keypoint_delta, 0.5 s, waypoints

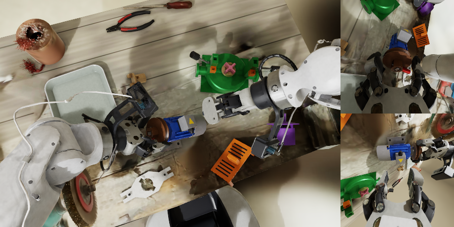R 124 543 122, -66 74 -14, -71 -67 -21, 55. L -6 587 83, 72 65 23, 54 -32 -78, 77. Camera 703, 4 98 21, 100 -4 0

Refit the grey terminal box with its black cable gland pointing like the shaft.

R478504497511506495502504492 L499497502478513533521487470
